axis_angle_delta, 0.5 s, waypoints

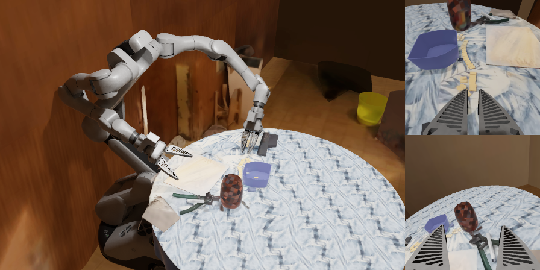R 335 -264 189, 92 -1 -38, -13 -95 -29, 119. L 522 141 40, -6 -66 -75, -100 10 -1, 23. Camera 855 -1468 1255, -28 78 -56, 94 34 0

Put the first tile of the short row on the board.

left position: -0.4 -2.4 -1.5; rotation: 0.62 0.55 -0.56 1.0; gripper: 2.2
